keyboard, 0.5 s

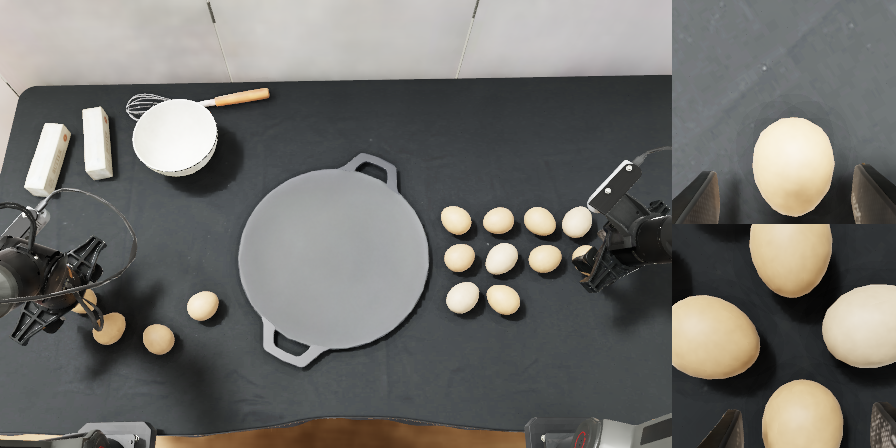R 362 812 293, -20 95 24, 72 -3 70, 51. L -399 811 227, -23 97 12, 52 1 85, 56. Camera 866, -2 92 38, 100 2 0

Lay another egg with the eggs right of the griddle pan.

R> d3 r23 w30 i8 q2 l3 z6 L> a1 f21 w1
